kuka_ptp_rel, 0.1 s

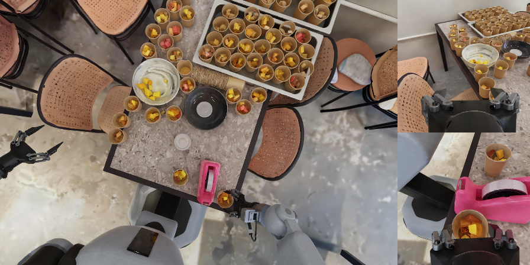R joints -92 -25 19 120 34 11 -43, 225 -246 70, -14 50 -85, 97 26 -1, 69. L joints 134 -53 -111 -124 -51 33 50, 292 443 263, 74 -31 -59, -39 -92 -1, 90. Camera 424 -63 1053, 5 1 -100, 31 -95 0

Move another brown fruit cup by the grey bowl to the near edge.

R: PTP_REL {A1 0.24, A2 0.02, A3 -0.25, A4 0.12, A5 -0.08, A6 0.02, A7 0.06}
R: GRIP(89.6)
